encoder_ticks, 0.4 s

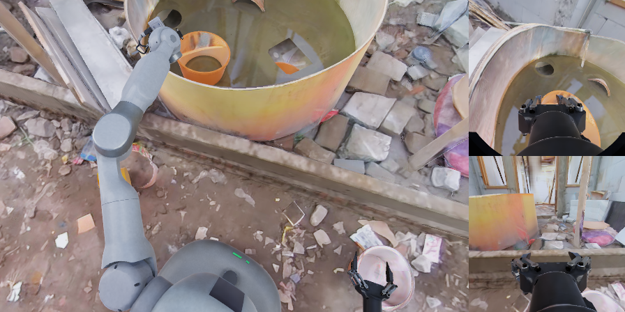R joints -102 57 72 134 45 -31 -18, 419 -338 515, 93 25 -29, 26 -97 0, 97. L joints 136 44 -95 -30 -149 22 -42, 753 712 583, 56 51 -66, 81 -51 30, 37. Camera 188 41 1411, 30 19 -94, 55 -84 0
884,2694,2865,3576,2559,1698,1838,97,3601,2547,964,1706,355,2298,1574,37

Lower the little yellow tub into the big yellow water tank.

884,2694,2865,3576,2559,1698,1838,97,3602,2551,965,1717,355,2310,1577,58
